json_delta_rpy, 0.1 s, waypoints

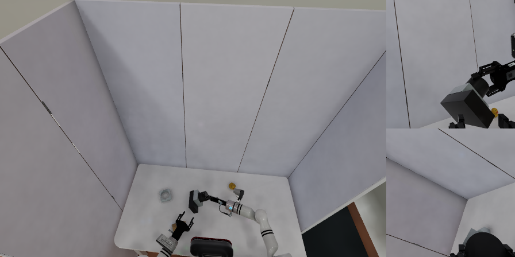R 416 -14 207, 46 85 -26, 31 -43 -85, 56. L 302 93 185, 86 -51 -3, -51 -86 -10, 53. Camera -70 64 1353, 67 0 -74, 1 -100 1

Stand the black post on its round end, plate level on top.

{"right": {"position": {"x": -4.6, "y": -0.7, "z": 4.7}, "rotation": {"roll": 5.7, "pitch": 2.1, "yaw": -1.1}, "grip": 0.23}, "left": {"position": {"x": -0.3, "y": 0.3, "z": 0.1}, "rotation": {"roll": -0.2, "pitch": 0.2, "yaw": -0.3}, "grip": 0.84}}
